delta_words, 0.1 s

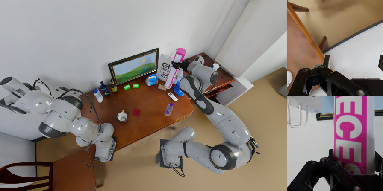R 266 663 716, -40 42 81, -91 -7 -42, 66. L -801 930 453, 0 100 0, -100 0 8, 89. Camera 1244, 2 85 52, 100 -2 0

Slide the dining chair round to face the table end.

R right 76 down 12 away 12 tipaway 3 cw 5 tipright 4 close 11 L left 24 down 27 near 82 ccw 4
